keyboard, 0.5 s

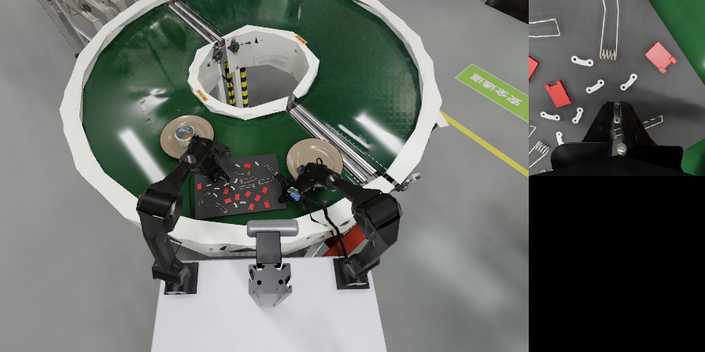R 62 968 396, -44 90 -4, -65 -29 70, 0. L -199 958 481, 0 100 0, -85 0 53, 6. Camera 997, 0 89 46, 100 0 0

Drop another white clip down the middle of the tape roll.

L> f2 w1 x6
